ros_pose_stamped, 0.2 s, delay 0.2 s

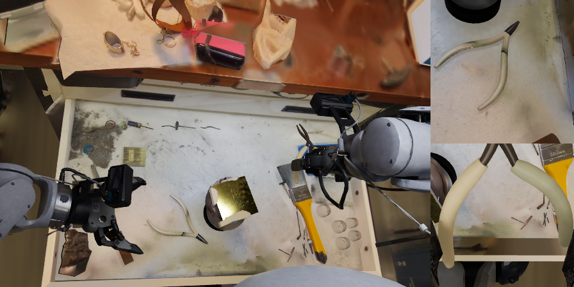R 323 -149 234, 17 2 -99, 3 -100 -2, 86. L 229 171 130, -5 -93 -36, -99 -2 17, 121. Camera 136 207 854, 33 -23 -92, -1 -97 24
right_pose: {position: {x: 0.3230, y: -0.1495, z: 0.2344}, orientation: {x: -0.996, y: -0.015, z: -0.085, w: 0.009}}
right_gripper: {position: 0.0861}
left_pose: {position: {x: 0.2295, y: 0.1712, z: 0.1302}, orientation: {x: 0.621, y: -0.544, z: 0.349, w: 0.443}}
left_gripper: {position: 0.1206}

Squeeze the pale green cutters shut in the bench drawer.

right_pose: {position: {x: 0.3225, y: -0.1474, z: 0.2252}, orientation: {x: -0.996, y: -0.004, z: -0.085, w: 0.004}}
right_gripper: {position: 0.0605}
